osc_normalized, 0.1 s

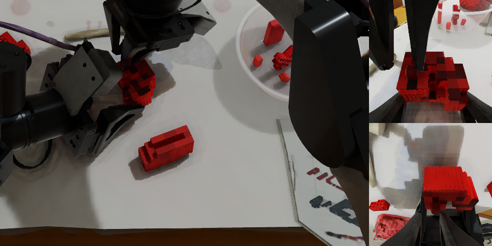R 374 33 79, -19 38 -91, -86 -51 -3, 19. L 346 38 29, 48 -79 -38, -86 -51 -1, 55. Camera -13 -7 699, 43 -5 -90, -2 -100 4

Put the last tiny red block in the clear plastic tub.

[0.000, 0.000, 0.000, 0.000, 0.000, 0.000, 0.58, 0.000, 0.000, 0.000, 0.000, 0.000, 0.000, 0.66]
